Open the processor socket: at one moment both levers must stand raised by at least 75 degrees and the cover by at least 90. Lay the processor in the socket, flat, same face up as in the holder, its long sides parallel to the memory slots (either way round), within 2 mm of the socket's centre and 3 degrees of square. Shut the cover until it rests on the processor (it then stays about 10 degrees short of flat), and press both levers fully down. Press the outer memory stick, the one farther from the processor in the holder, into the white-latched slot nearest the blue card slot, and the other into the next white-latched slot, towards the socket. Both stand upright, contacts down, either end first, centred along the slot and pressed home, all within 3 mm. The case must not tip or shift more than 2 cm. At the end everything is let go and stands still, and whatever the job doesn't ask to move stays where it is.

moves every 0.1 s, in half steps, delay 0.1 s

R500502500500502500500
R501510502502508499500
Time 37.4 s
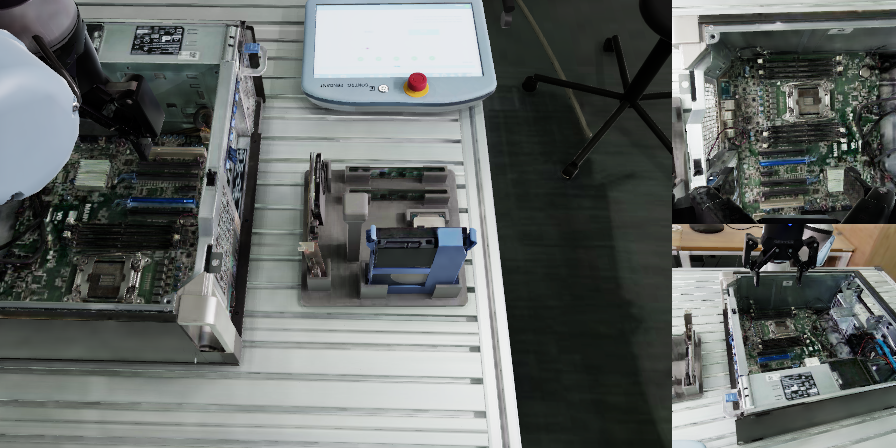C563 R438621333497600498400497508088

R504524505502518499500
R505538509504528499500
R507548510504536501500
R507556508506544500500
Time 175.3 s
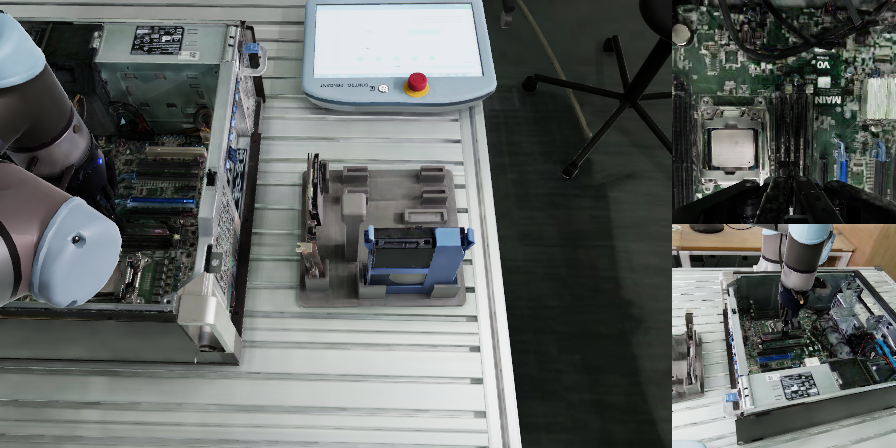C563 R427662334500600500502500600001

R500504500
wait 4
R500502500
R500504500
R498506501
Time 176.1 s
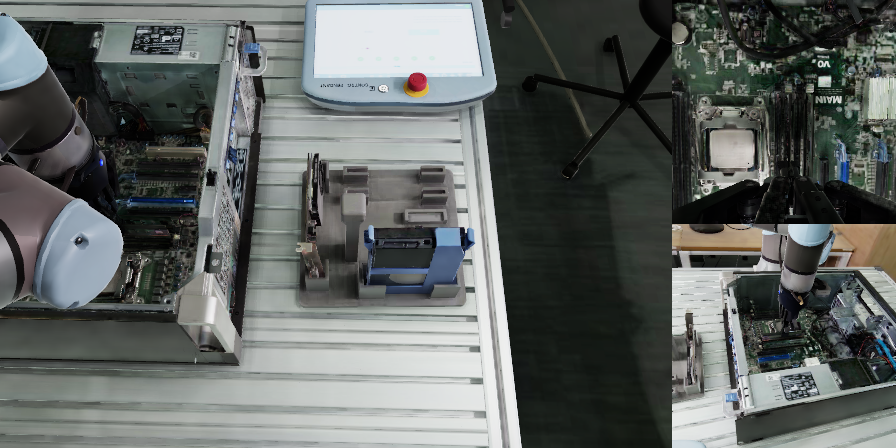C563 R427663334500600500502500600001

R498506501
R500506500
R500506500
R500506500
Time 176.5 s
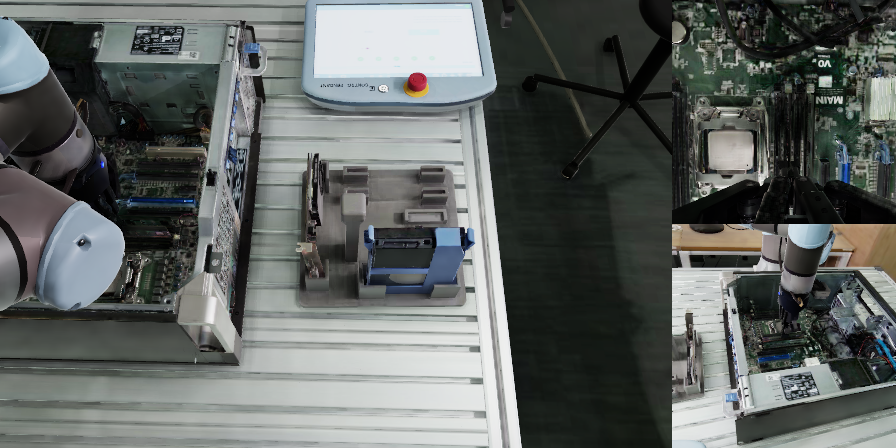C563 R427664334500600500502500600001

R500504500
R500504500
R500504500
R500506500
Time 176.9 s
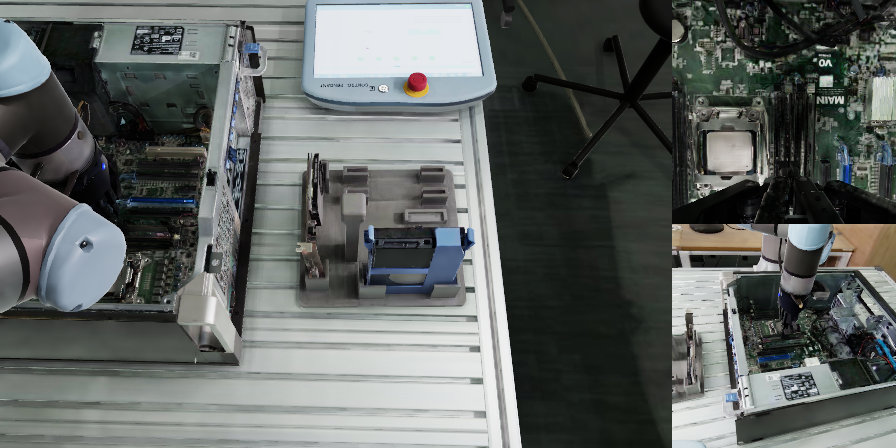C563 R427665334500600500502500600001

R500506500
R500506500
R500504500
R500504500
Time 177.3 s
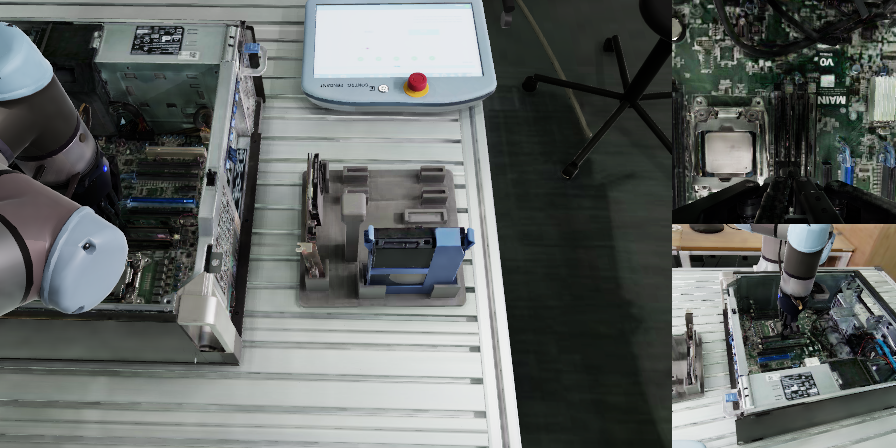C563 R427666334500600500502500600001

R500504500
R500506500
R500504500
hold
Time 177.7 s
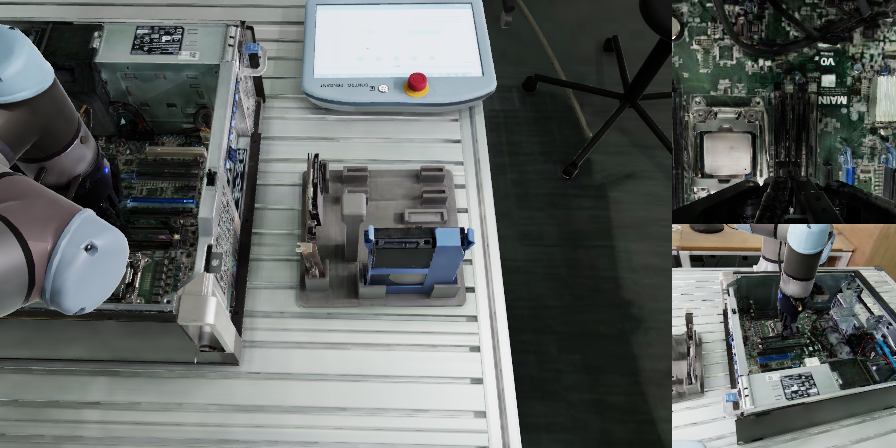C563 R427667334500600500502500600001

hold
hold
hold
R500502500500502500514
R500502500500502500506
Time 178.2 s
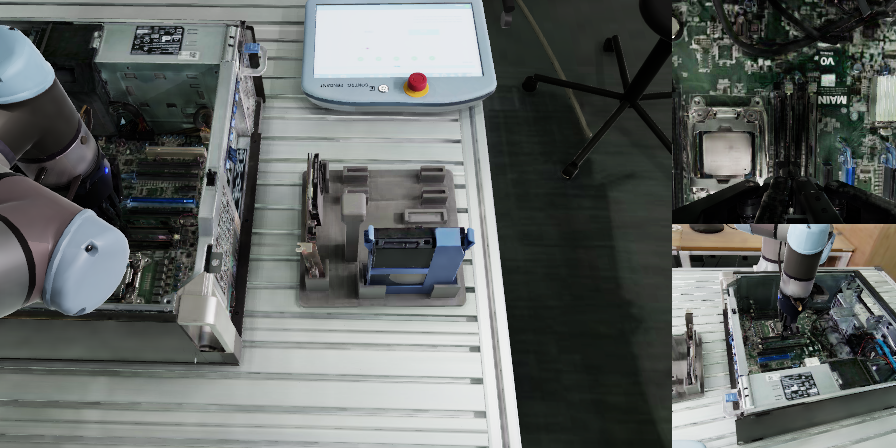C563 R427667334500600500502500600001

R500502500500502500506
R500500500500500500495
hold
hold
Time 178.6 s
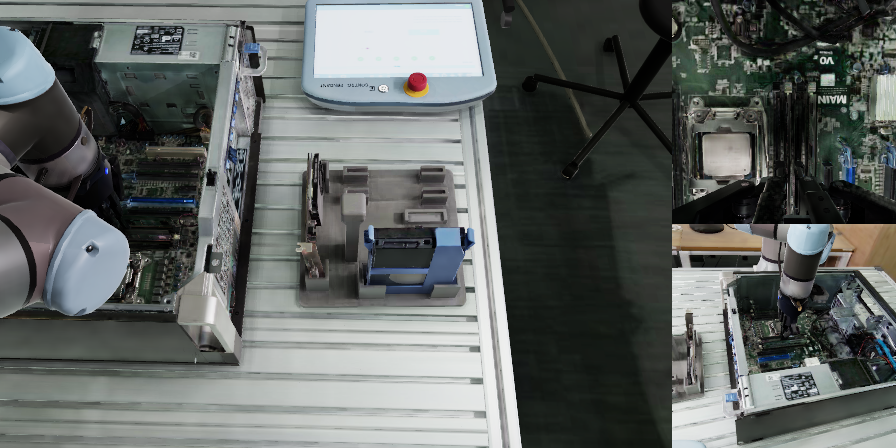C563 R427667334500600500503500600008

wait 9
R500488500
R500476500
R501464502
R501464502
R501464502
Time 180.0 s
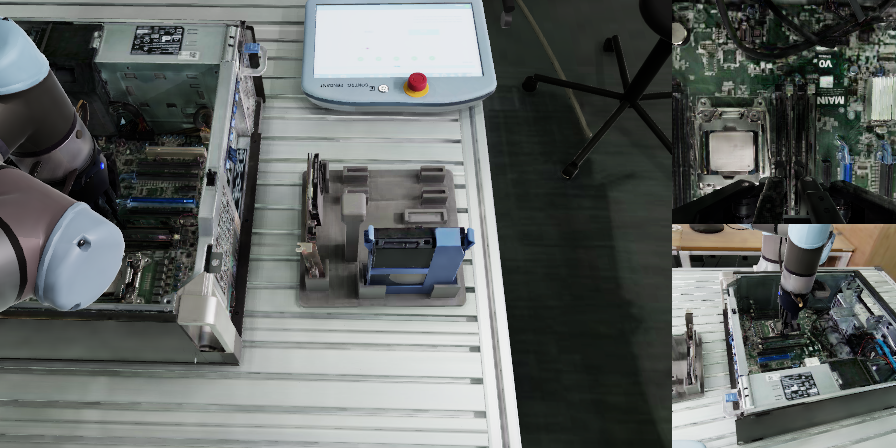C563 R427663333500600500503500600008

R501464502
R501462504
R501476504
R501476502500500500527
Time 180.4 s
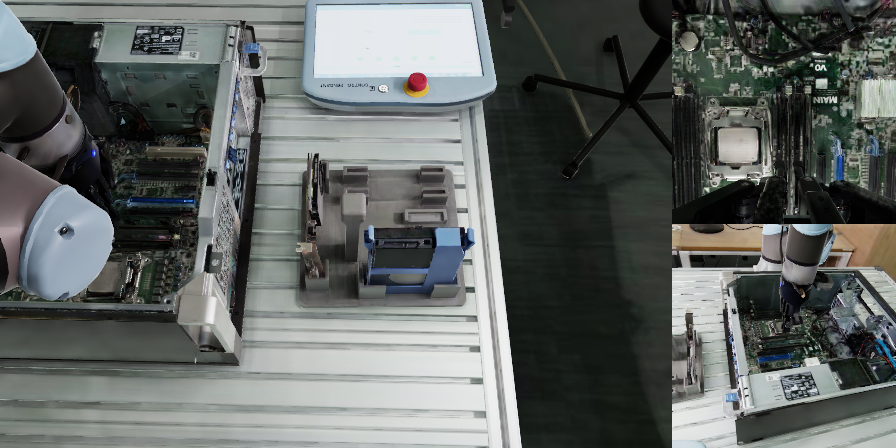C563 R427657333500600500503500600008

R501474502500500500527
R501464502500500500526
R501464504502500499514
R501464502
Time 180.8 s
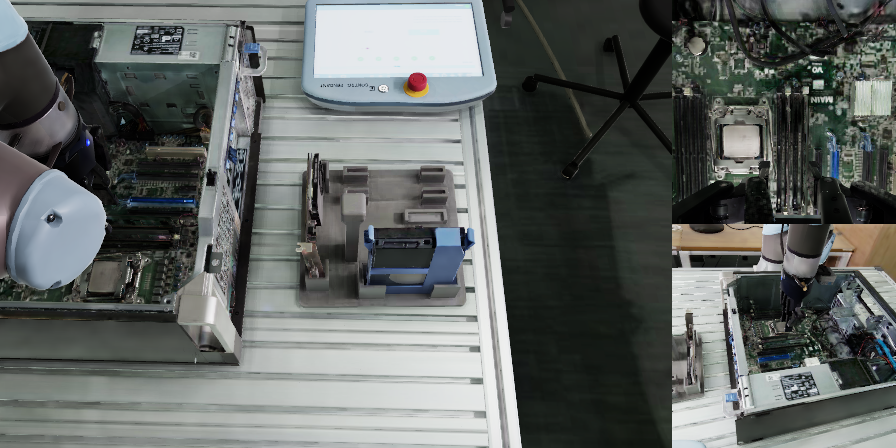C563 R427652333500600499503501600035

R501462502
R501468502
R501468502500500500527
R501468502500500500527
